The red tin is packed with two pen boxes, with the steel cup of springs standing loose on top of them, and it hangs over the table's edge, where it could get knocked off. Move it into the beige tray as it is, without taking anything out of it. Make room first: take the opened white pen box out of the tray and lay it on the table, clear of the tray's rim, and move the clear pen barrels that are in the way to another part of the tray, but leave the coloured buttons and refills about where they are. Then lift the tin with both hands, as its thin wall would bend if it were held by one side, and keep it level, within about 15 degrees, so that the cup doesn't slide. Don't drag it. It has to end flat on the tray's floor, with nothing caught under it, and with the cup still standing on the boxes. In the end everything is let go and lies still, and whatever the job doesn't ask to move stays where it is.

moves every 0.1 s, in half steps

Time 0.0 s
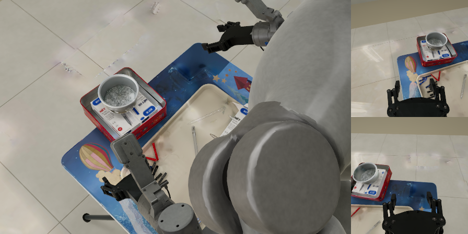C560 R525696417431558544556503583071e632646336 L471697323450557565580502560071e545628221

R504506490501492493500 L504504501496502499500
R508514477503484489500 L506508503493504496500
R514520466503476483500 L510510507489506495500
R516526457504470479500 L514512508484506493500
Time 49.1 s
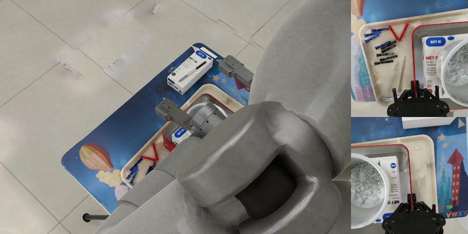C560 R543734377472593526569500572003e635645375 L512735342487598512569500572003e478648271

R518518493 L520518491
R511516497 L513516496
R506516500e503502489 L507516498
R503516500e501504487 L504516499e493496513
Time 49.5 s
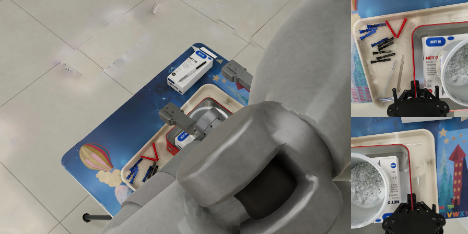C560 R545738377473593526569500573003e636644374 L514738341487598512569500572003e480649271

R503514500 L503516497e492496514
R500514500 L500514500
R500514500 L501514499
R500510500 L501510499
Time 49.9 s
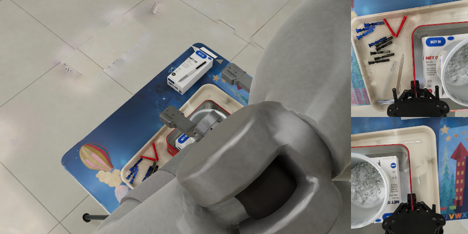C560 R545740376473593526569500572003e635645372 L514740341487598512569500572003e479649273

R500506500 L501506499
L503504497
L503502497
L503502497
L503502497
L503502497
L503502497
hold
R500500500500498500517 L501502499500498500518
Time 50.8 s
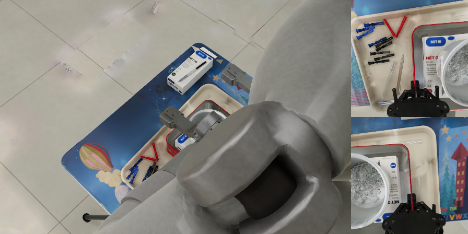C560 R545741377473593526569500572003e635645372 L514741341487598512569500572003e479649273

R500500500500498500517 L501500499500498500518
R501500499500498500513 L501500501500500500514
L499498507
L499498504
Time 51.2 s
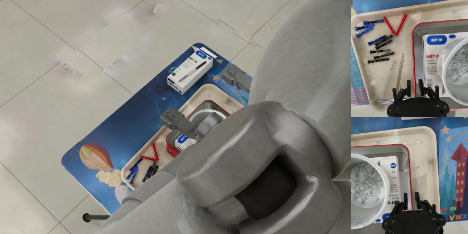C560 R545741377472592526569500573018e635645373 L515741340487598512569500573019e479649273

L497498503
hold
R507478496 L501474499
R514454491 L504452496
R520434511 L484432488
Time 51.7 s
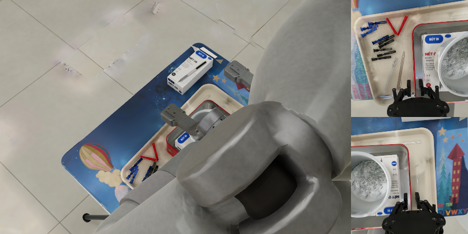C560 R547735376472593526568500573018e638642374 L514735339487598512569500573019e477647271

R523422534 L464420479
R522430543 L457430481
R518446536 L464446485
R509472520 L481472490
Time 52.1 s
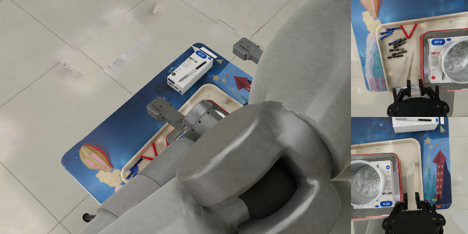C560 R550723382472593525568500573018e644635379 L508723336487598512569500573019e471641265

R503492508e506498494 L494490497e487488502
R500500500e503502489 Le492494506
hold
hold
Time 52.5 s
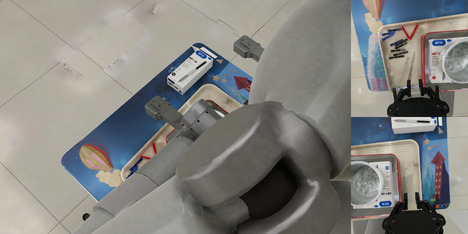C560 R551722383472593526568500573018e644635379 L507722336487598512569500573019e470640265

hold
hold
hold
hold
